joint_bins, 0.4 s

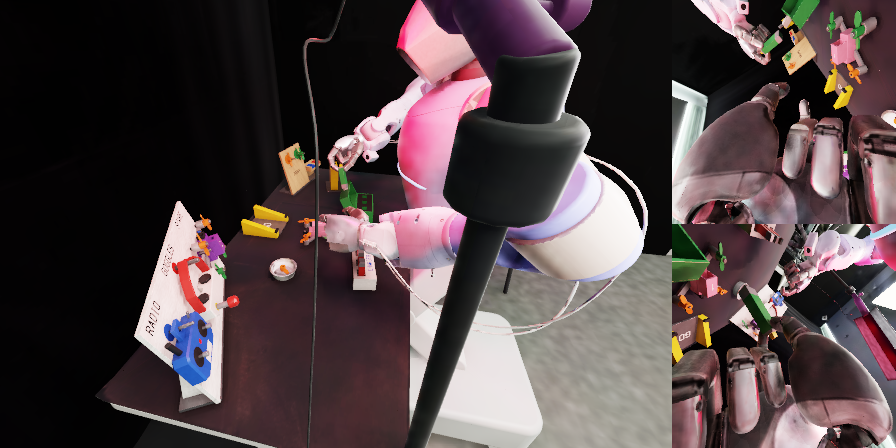R joints 66 -78 3 126 -58 -16 -3, 350 -86 212, -2 87 -49, -98 9 19, 13, tips -47 -78 196, -45 -100 196, -28 -75 101, -8 -76 93, 11 -84 84. L joints 30 -84 21 127 -47 -33 12, 330 146 177, 20 -93 -31, 89 30 -34, 27, tips -48 77 195, -46 112 194, -28 79 96, -7 80 91, 13 87 82. Camera 236 816 597, 12 -82 -55, -99 -15 0

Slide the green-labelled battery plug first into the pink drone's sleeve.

127 136 130 121 148 124 128 16 128 128 128 128 128 128 128 128 128 128 128 128 128 128 128 130 144 131 123 144 130 125 78 128 128 128 128 128 128 128 128 128 128 128 128 128 128 128
